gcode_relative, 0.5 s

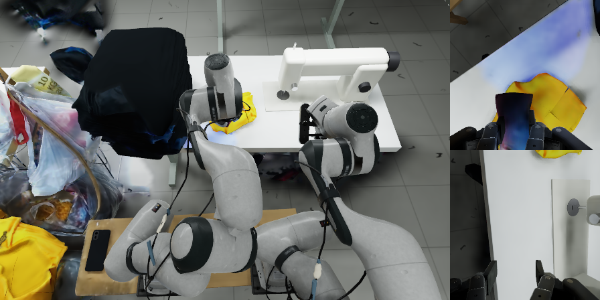R 359 -359 916, 50 -4 -87, 86 -7 50, 53. L 464 -44 847, 16 -7 -99, 57 82 3, 32. Camera -149 -38 1696, 48 1 -88, -2 -100 -2

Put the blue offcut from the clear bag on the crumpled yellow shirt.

T1 G91 G1 X0.0 Y0.0 Z0.0 A0.0 B0.0 C0.0 S53.0
T2 G91 G1 X45.0 Y-17.8 Z-1.8 A-0.2 B2.0 C-6.6 S0.2
